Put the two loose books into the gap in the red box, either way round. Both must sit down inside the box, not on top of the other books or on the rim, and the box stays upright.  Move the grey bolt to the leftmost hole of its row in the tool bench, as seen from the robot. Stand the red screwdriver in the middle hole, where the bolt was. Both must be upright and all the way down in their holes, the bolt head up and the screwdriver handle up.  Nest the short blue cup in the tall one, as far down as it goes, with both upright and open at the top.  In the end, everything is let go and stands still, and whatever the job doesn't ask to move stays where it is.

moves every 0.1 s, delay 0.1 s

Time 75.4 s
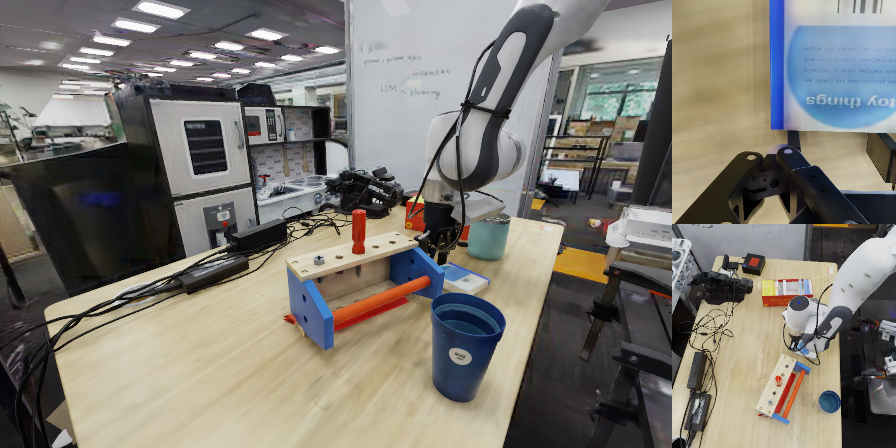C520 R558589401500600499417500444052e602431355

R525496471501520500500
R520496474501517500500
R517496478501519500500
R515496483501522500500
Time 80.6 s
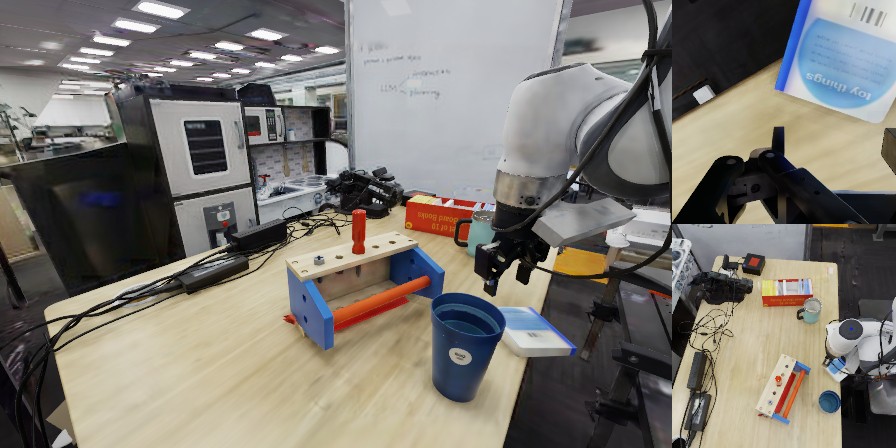C520 R575576363508599511407511466070e611414321

R508484480503480496508
R508486480503480496500
R508488480502479496506
R508490479502479496500
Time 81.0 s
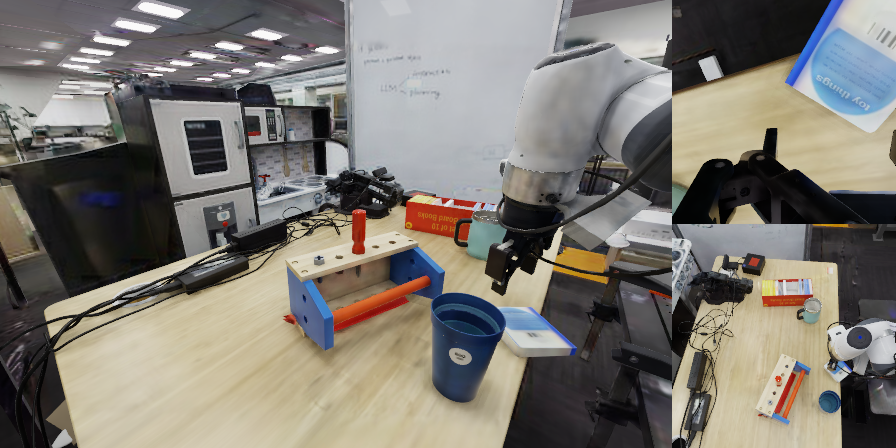C520 R576571360510598519418519447079e616412313

R508493479502479496505
R508495480502480496500
R508498480502480495500
R508501481503479495500
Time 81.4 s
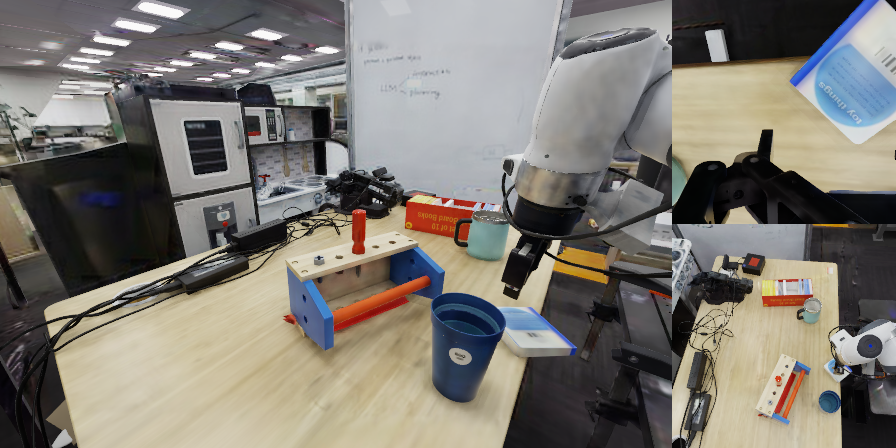C520 R576570356510596525429525434084e619411308

R508503483503478495500
R508505486504477495500
R507508489504477495500
R506510491505476496500
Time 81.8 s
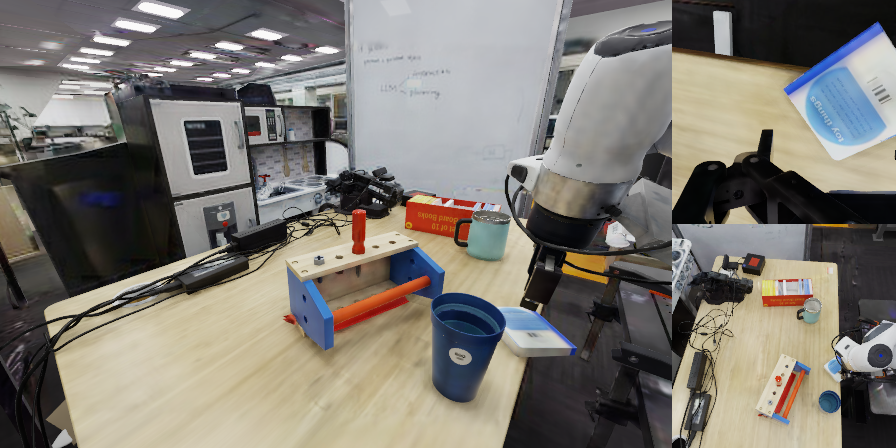C520 R578570351510595529445530422084e620411304

R505513491505476496500
R505515490505475496500
R505517489505475496500
R506518489504475496500
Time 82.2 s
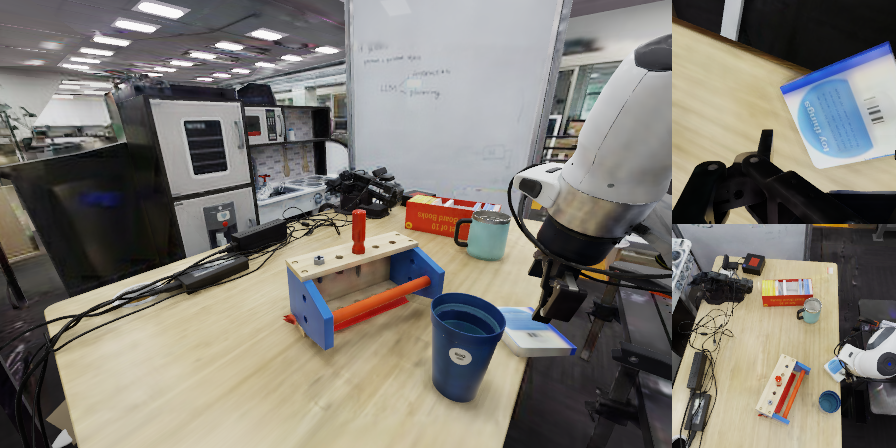C520 R578573349508593535463536414084e618414297

R506519489504475495500
R506519489504475495500
R506520490504475495500
R506522490504475495500
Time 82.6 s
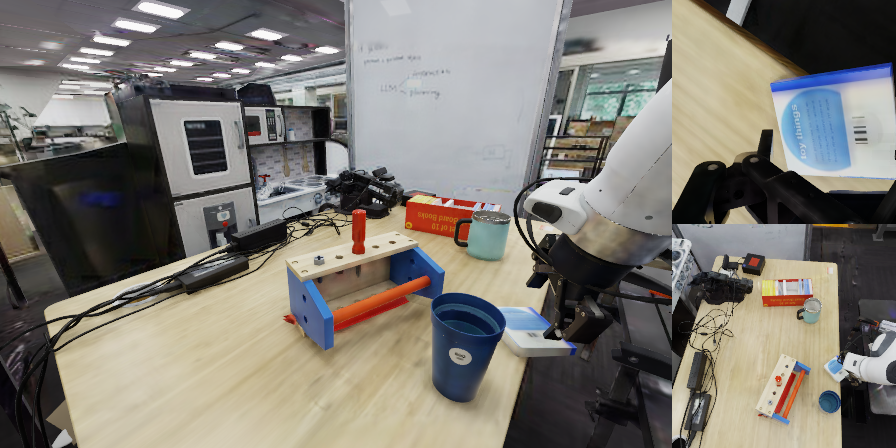C520 R579577346504591541484541410084e614420288

R506523495503481497500
R505523500502486498500
R504521503501490498500
R502517503500493499500
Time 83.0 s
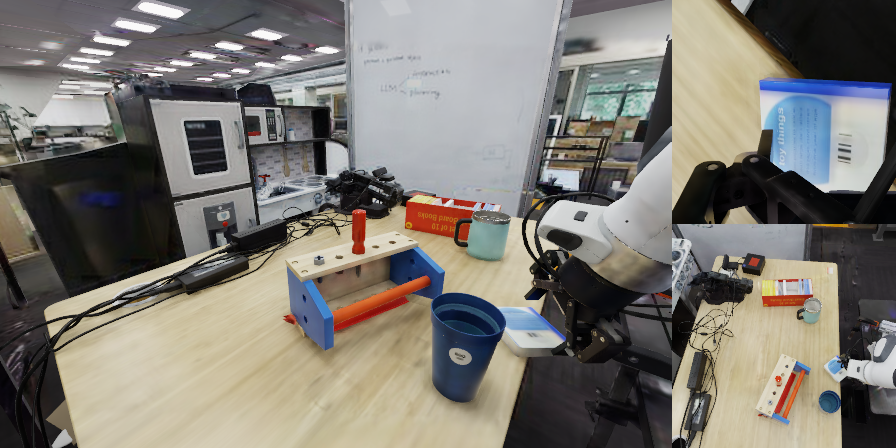C520 R580582345500590544499544410084e611428280

R500515501499495499500
R499514500498497500500
R500514499498497500500
R500514499497498500500
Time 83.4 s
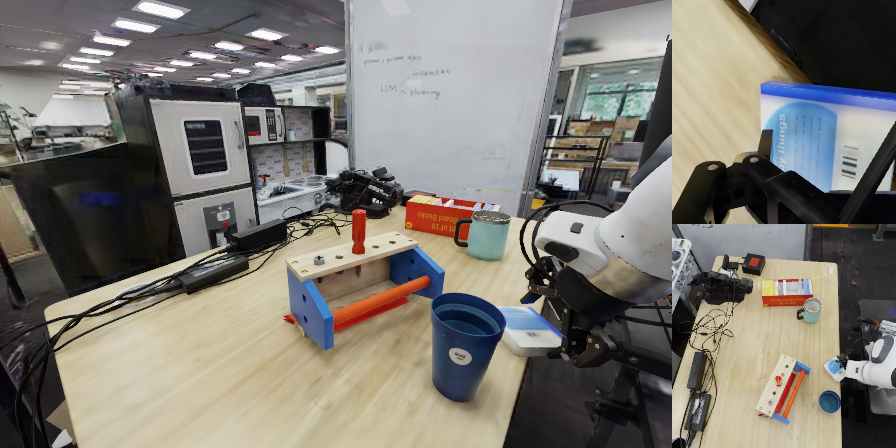C520 R580585347499589546502546411084e607433277

R501514500497498500500
R501512498497498500500
R501510497497498500500
R501507495497498500500
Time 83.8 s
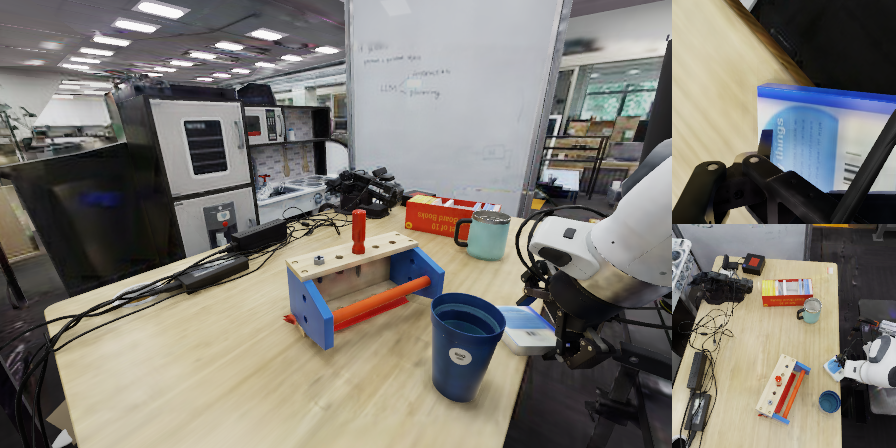C520 R580588349499589546502546411084e604436277

R502506494497498500500
R502505493497498500500
R502505493497498500500
R502505494
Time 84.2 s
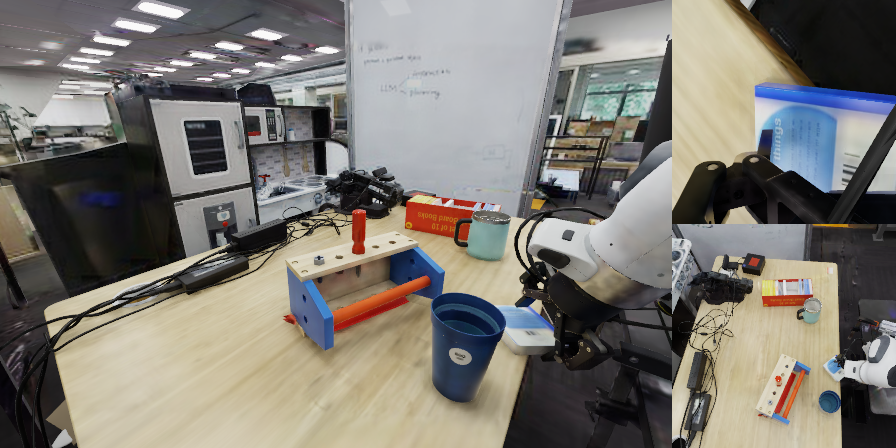C520 R580588349499589546503546411084e604437277

R502503496
R502502498
hold
hold
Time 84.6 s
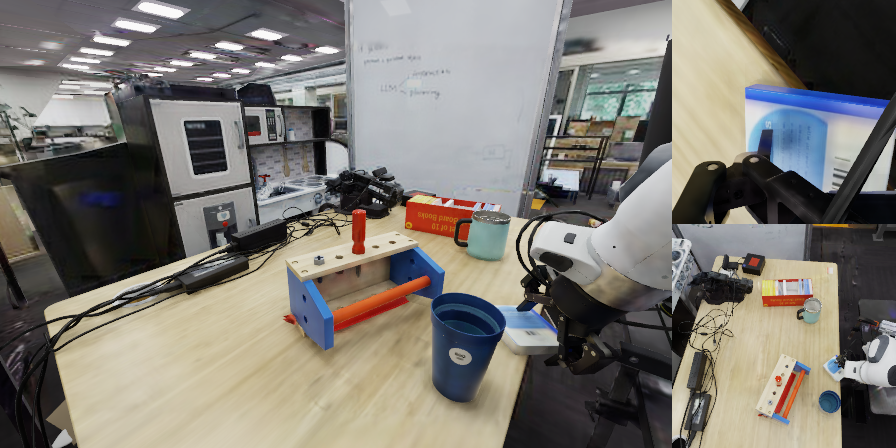C520 R580589348498590544504544410084e603437277

hold
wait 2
R500499502
R499499504
R499499504500500500460
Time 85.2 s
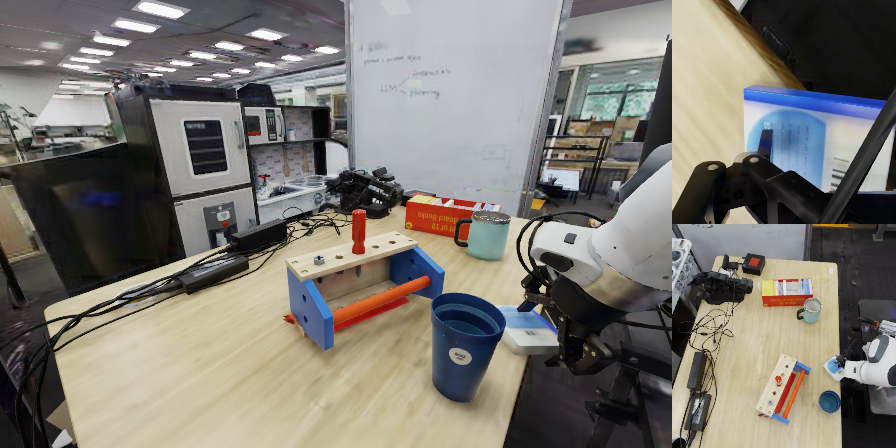C520 R580589347498590544504544410084e603438277

R499499504500500500460
R499499503500500500460
R499499502500500500460
R499498501501499499460
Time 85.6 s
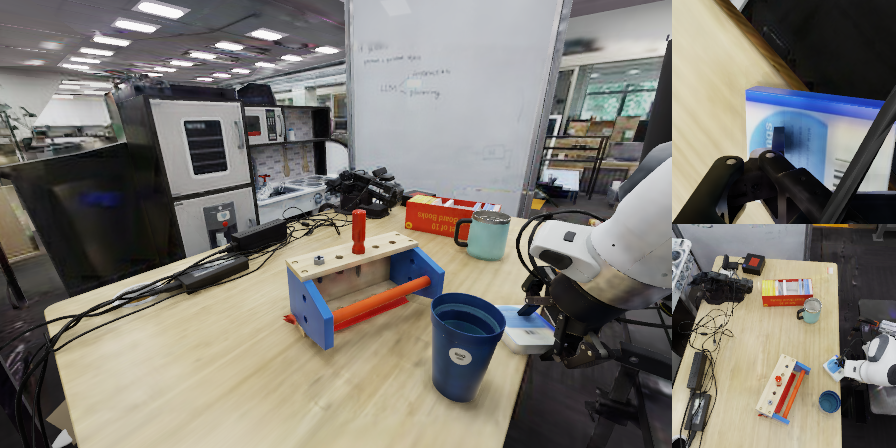C520 R580589348498590544503544410069e603437278

R499498501501499499460
R499498501501499499460
R499498501
R499498501
R499498501
R499499501
R499494498
R499489496
R499482495
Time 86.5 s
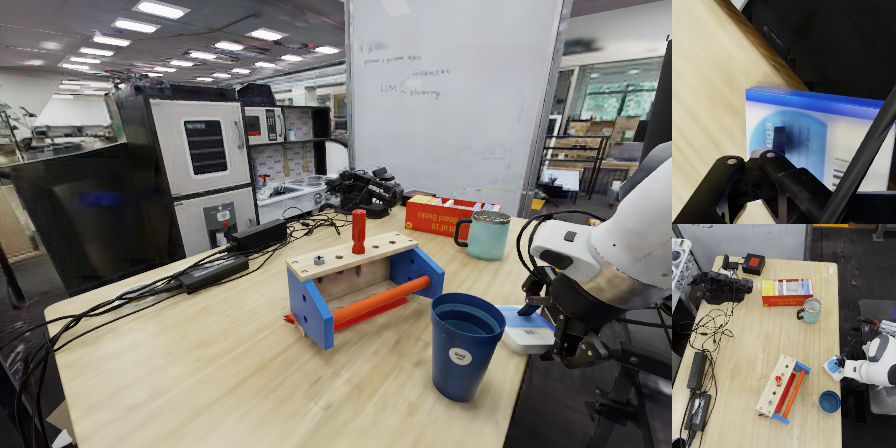C520 R580589348498590544503544410068e603437277

R500475494500499499460
R501470497500499499460
R502466500499500498460
R504464507499500498460
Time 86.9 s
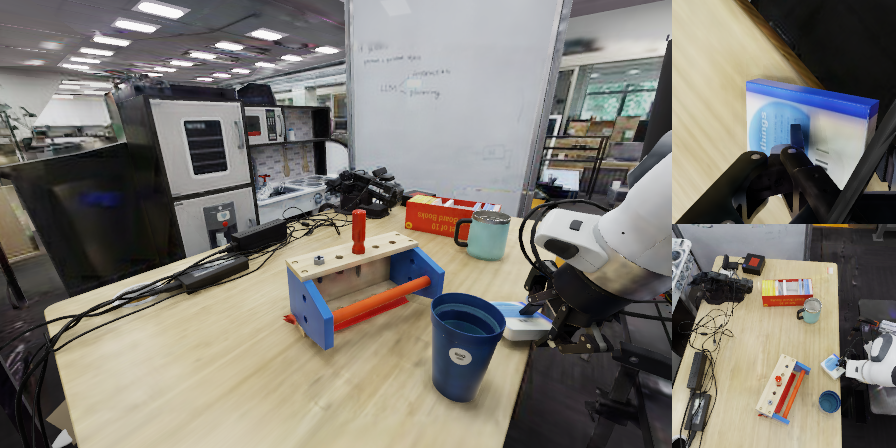C520 R578583348496589546503546411042e609432277

R505463511498500497460
R507465518497499497465
R508469522497499497470
R509472518490499497474
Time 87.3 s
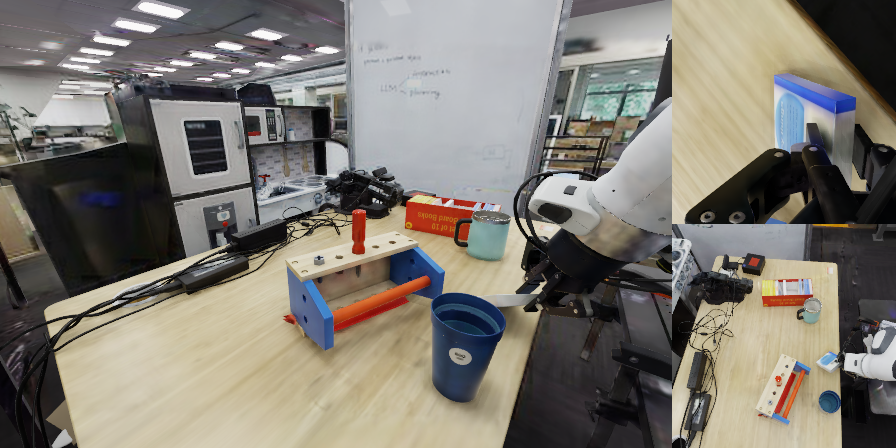C520 R577574354496588547503547412024e614424282

R509473513483500496477
R510476508477500496480e546440616
R509479502472500496482
R506478500468499497482
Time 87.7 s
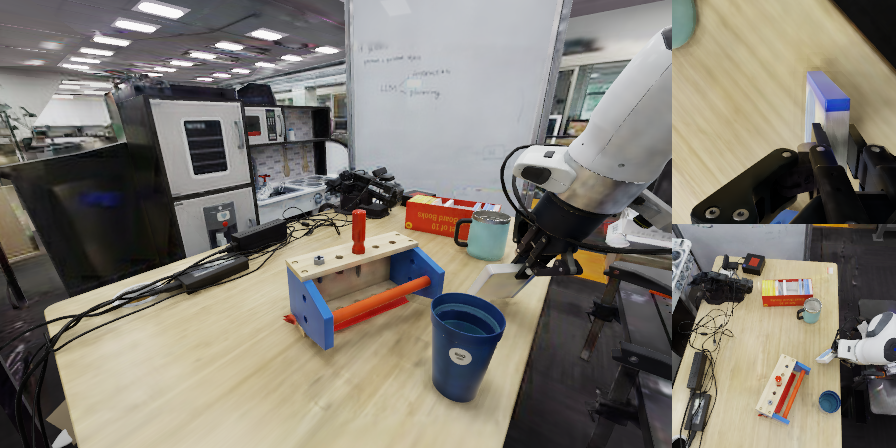C520 R578565362498591541504541409018e620414297

R501476499467498498482
R497463503472494500490e649499667
R489448504476490503490e662517638
R481439508479486507490e659530605
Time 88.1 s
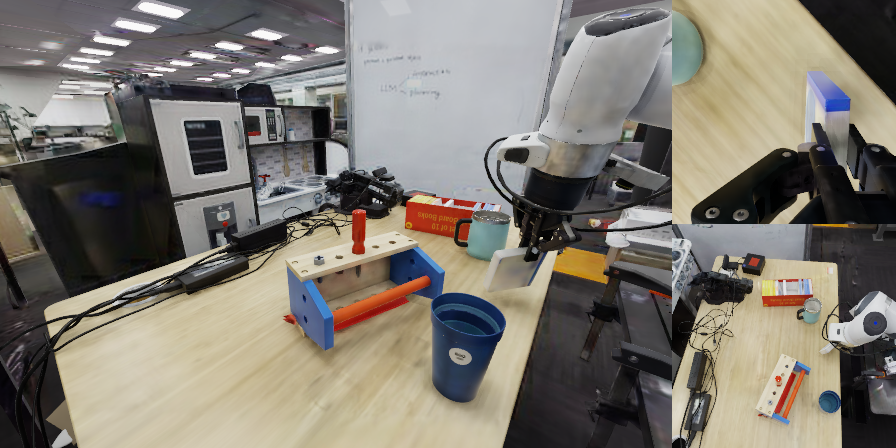C520 R587561371509596526508525403018e639405332

R476432515482484510490
R479437521485484511490
R492449526488485507490
R502464523491486504490
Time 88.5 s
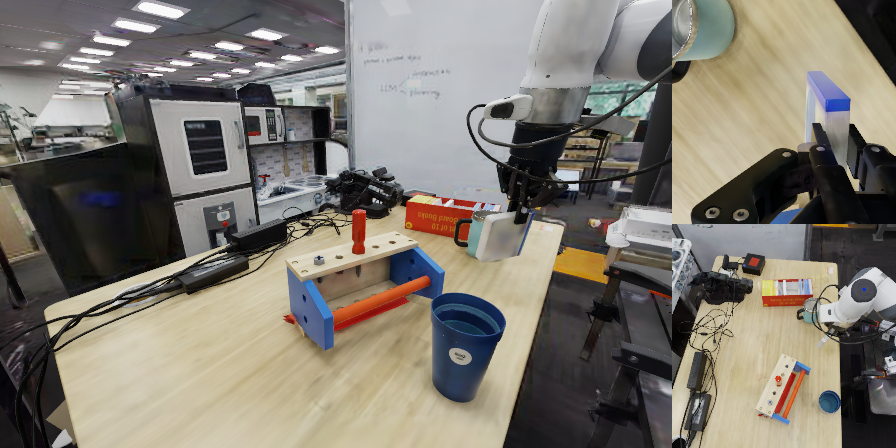C520 R583546380503599514519513403018e671409352

R506473524494486501490
R507477526495485499490
R506481526495486498490
R507482529495486498490
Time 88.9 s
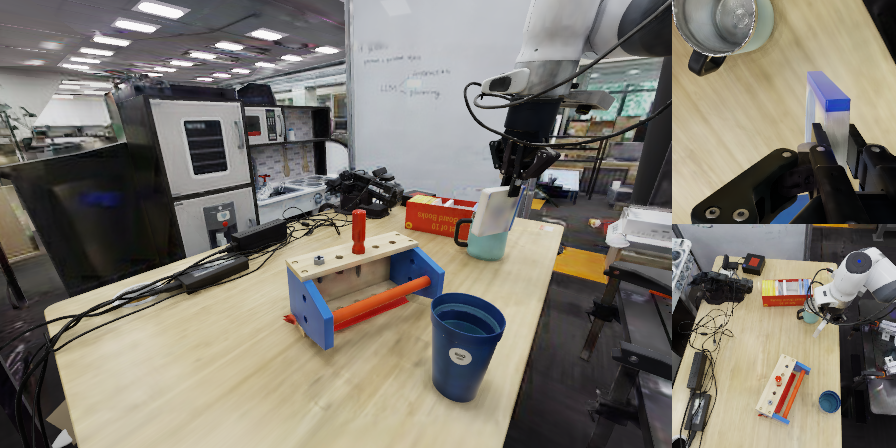C520 R584537391499599511529511405018e685416356

R507484531494486498490
R507486528494487499490
R507487528493487499490
R507487529492486499490
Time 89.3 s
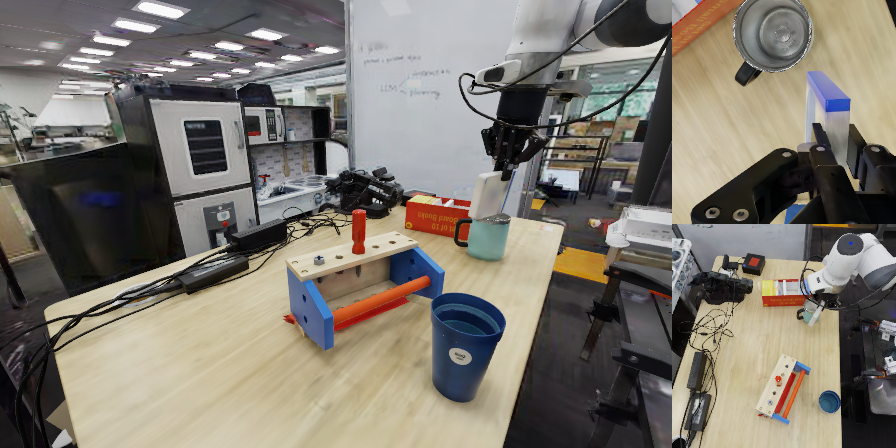C520 R587532404500599512539511409018e689418358

R505489526492487499490
R504489528492486499490
R502490528492486499490
R500492526492486499490
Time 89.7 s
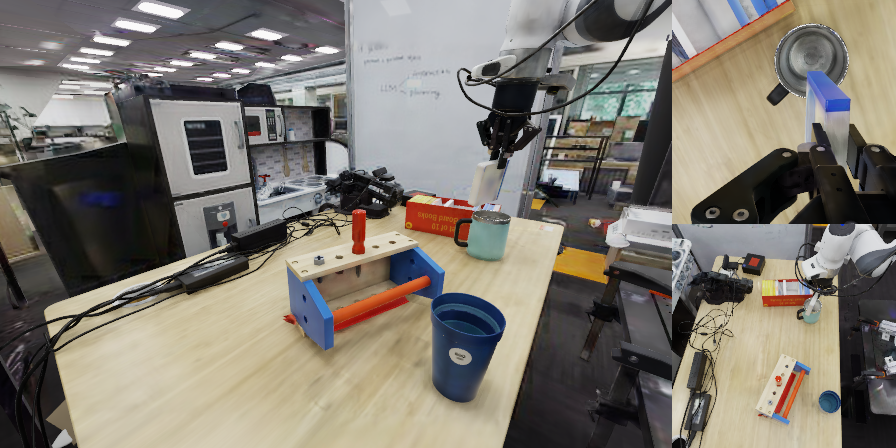C520 R590528417500599511548510413018e691421360

R500493527492486500490
R500494529492485500490
R499495527491486500490
R499497528491486500490
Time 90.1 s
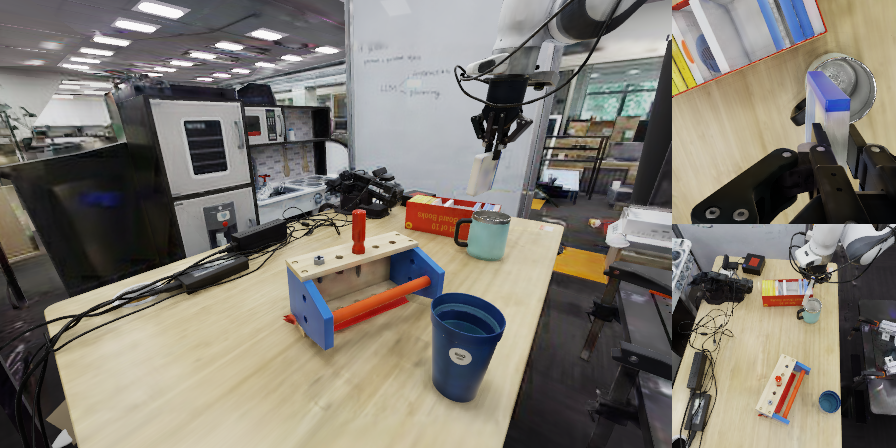C520 R593525429501599511556508418018e691423364

R498498530491485500490
R497499527491486500490
R497501529491485500490
R496502531491485501490
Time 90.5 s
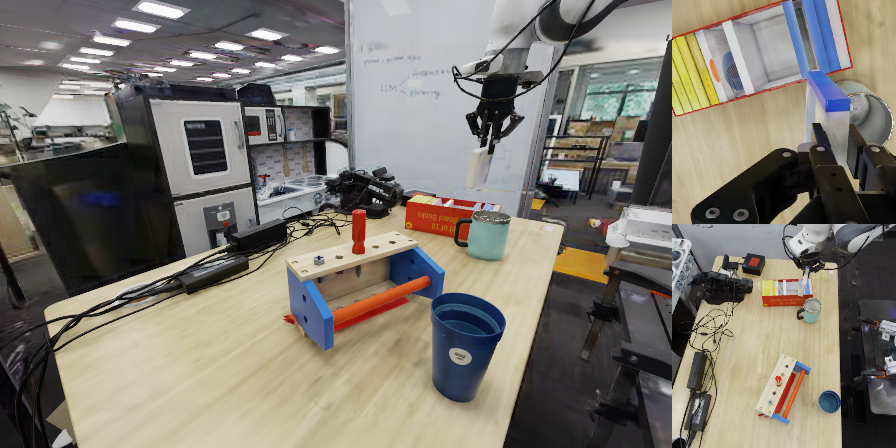C520 R596523442501600509564506424018e690427369

R496503529492486501490
R496508530492485501490
R496512531492485501490
R495514529492485501490
